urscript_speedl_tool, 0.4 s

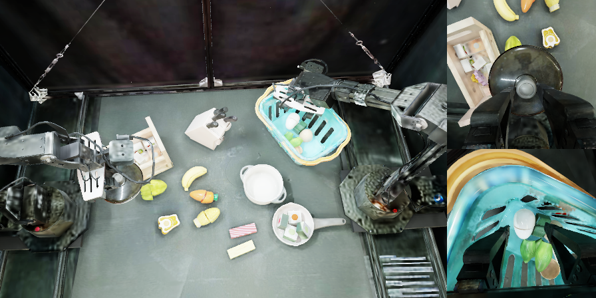R 226 904 540, 14 97 21, 89 -3 -45, 47. L -262 766 272, 29 95 7, 20 1 -98, 26. Camera 973, 0 91 42, 100 0 0

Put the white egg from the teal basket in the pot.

speedl(in_tool([0.002, -0.012, -0.016, 0.06, 0.01, 0.00]), a=5) # right
rq_move(44) # right
speedl(in_tool([0.000, 0.000, 0.000, 0.00, 0.00, 0.00]), a=5) # left
rq_move(163) # left
